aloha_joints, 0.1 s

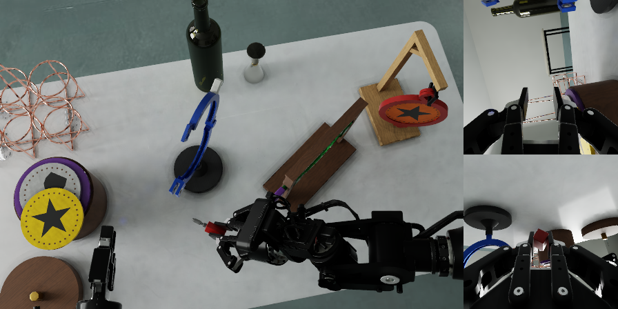R joints 57 -16 4 97 -98 23 -21, 326 42 112, 32 64 -70, -83 54 12, 21. L joints 22 30 -53 -110 62 28 -21, 337 237 187, 98 -16 -9, -7 15 -99, 36. Camera 202 34 1011, 29 -4 -96, -14 -99 0
[0.392, 0.521, -0.930, -1.926, 1.089, 0.483, -0.363, 0.41, 0.990, -0.288, 0.069, 1.699, -1.708, 0.397, -0.359, 0.24]

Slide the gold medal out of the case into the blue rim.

[0.456, 0.549, -0.976, -1.895, 1.016, 0.434, -0.443, 0.41, 0.990, -0.288, 0.069, 1.699, -1.708, 0.397, -0.359, 0.00]
